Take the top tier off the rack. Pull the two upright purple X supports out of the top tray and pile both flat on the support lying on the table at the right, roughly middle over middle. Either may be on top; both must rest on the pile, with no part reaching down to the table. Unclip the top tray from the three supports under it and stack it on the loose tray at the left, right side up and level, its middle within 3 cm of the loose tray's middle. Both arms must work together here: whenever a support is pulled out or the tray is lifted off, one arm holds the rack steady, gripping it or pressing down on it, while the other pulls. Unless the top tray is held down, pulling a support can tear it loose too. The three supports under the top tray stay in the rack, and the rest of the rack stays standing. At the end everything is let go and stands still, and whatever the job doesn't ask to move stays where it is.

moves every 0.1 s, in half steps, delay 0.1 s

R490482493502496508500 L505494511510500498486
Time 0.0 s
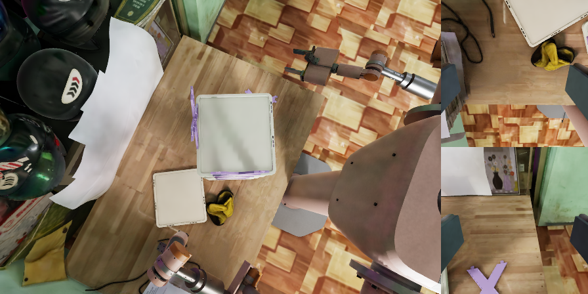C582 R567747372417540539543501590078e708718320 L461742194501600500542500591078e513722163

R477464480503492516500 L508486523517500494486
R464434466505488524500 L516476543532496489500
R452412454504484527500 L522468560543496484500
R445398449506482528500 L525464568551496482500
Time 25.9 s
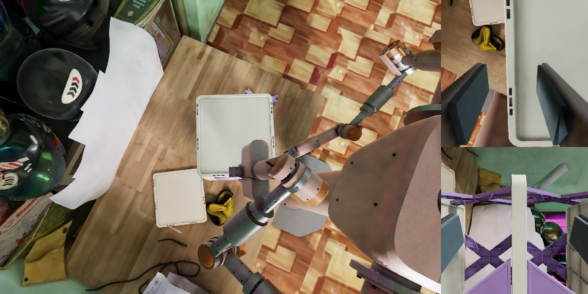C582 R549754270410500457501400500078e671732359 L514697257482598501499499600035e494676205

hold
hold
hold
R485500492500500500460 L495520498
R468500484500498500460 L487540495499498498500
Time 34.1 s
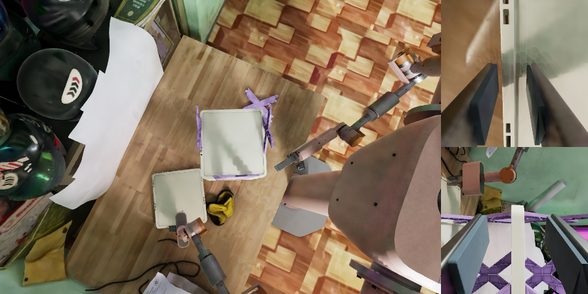C582 R552754264415500447500400500040e679732351 L449831201482598499488499599020e516725146

L516430492500500500521
L521420488500500500506
L524416489
L517436490
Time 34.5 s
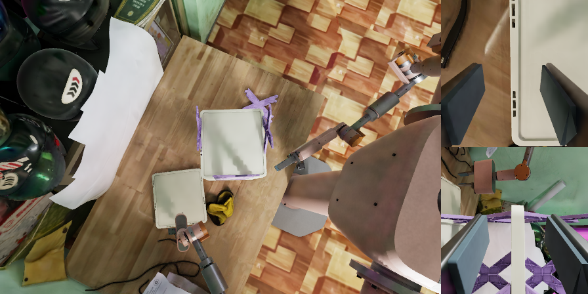C582 R552754264415500447500400500040e679732351 L451816199481598499489499599041e516724139

L513456494
L507478497e509504491
L502494499e508506498
hold
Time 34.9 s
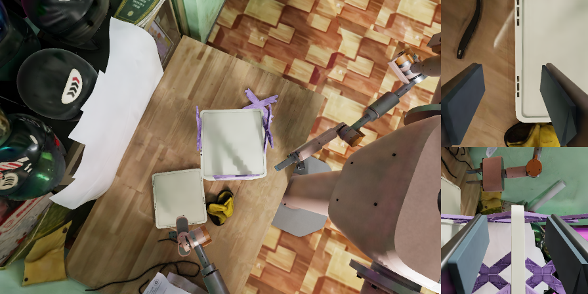C582 R552754264415500447500400500040e679732351 L454808198481598499489499599041e517723134

hold
hold
hold
hold
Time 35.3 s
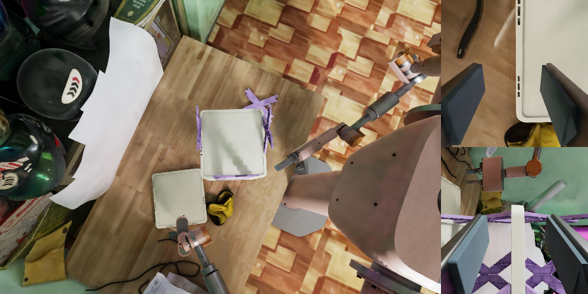C582 R552754264415500447500400500040e679732351 L454808198481598499488499599041e517724134

hold
hold
hold
hold
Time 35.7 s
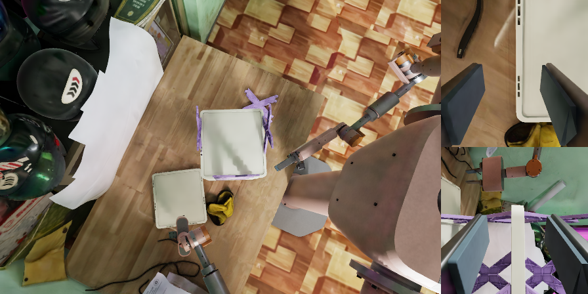C582 R552754264415500447500400500040e679732351 L454808198481598499488499599041e517724134

hold
hold
hold
hold
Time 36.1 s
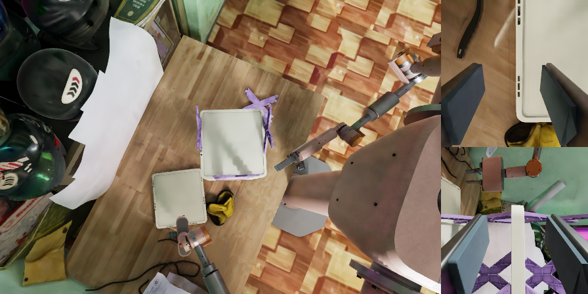C582 R552754264415500447500400500040e679732351 L454808198481598499489499599041e517724134

done
